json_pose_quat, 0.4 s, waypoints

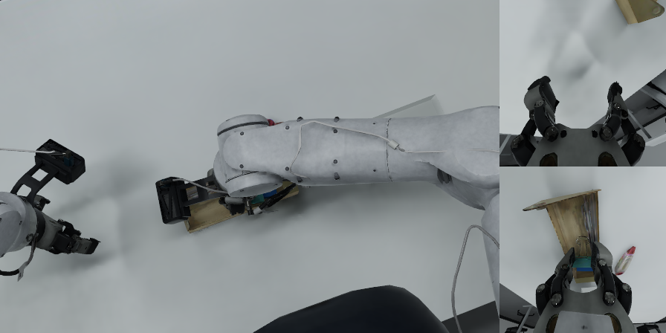R 406 -8 45, 3 17 -98, 99 -13 0, 30. L 422 248 127, -3 -25 -97, -76 -63 18, 95. Camera 196 28 1259, 19 -7 -98, -35 -94 0
{"right": {"position": [0.406, -0.008, 0.045], "rotation": [0.057, -0.750, -0.656, -0.067], "gripper": 0.030}, "left": {"position": [0.422, 0.248, 0.127], "rotation": [0.119, 0.902, -0.413, 0.040], "gripper": 0.095}}

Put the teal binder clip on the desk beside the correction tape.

{"right": {"position": [0.405, -0.006, 0.019], "rotation": [0.056, -0.753, -0.652, -0.068]}, "left": {"position": [0.421, 0.248, 0.127], "gripper": 0.096}}
